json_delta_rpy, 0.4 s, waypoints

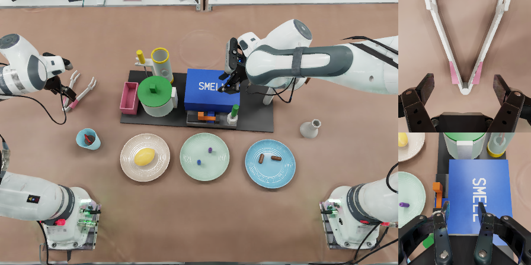R 416 -50 200, 4 54 -84, 100 -7 -1, 46. L 445 609 53, -1 0 -100, -39 -92 0, 82. Camera -81 26 1034, 34 1 -94, 0 -100 -1

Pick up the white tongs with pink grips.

{"right": {"position": {"x": -0.1, "y": -0.2, "z": 0.0}, "rotation": {"roll": -0.1, "pitch": 0.0, "yaw": 0.0}}, "left": {"position": {"x": -2.9, "y": -0.5, "z": -38.6}, "rotation": {"roll": -0.2, "pitch": -0.3, "yaw": -0.3}}}
